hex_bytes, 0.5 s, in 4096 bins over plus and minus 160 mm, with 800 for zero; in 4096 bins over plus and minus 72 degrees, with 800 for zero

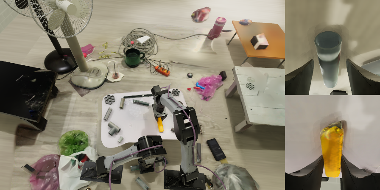R 136 966 440, 1 100 1, 99 -1 14, 29. L 19 1224 189, 2 100 0, 19 0 -98, 57. Camera 985, 2 84 55, 100 -2 0

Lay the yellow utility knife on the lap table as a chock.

7FA7FE7F98007F8808FFF8127FE8027FB80D80366B
